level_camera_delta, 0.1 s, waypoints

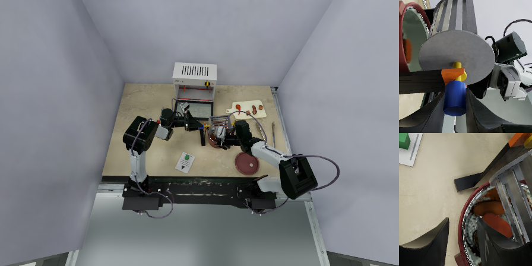R 112 879 410, -82 51 26, 20 -17 96, 31. L 23 820 478, 99 0 11, 1 -99 -14, 23. Camera 979, 2 88 47, 100 -2 0

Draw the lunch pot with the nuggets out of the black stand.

R502506496498500499499 L499499499499501500477
